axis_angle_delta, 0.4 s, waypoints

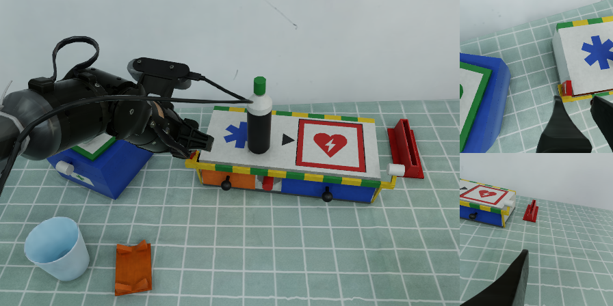R 170 -309 154, 95 -7 -30, -2 -99 17, 100. L 416 118 132, 53 -20 -82, -35 -94 0, 36. Camera 10 22 557, 66 3 -75, 0 -100 -4

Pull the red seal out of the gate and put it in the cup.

left position: 2.2 -1.3 -4.0; rotation: -0.09 0.38 -0.92 0.3; gripper: 3.6
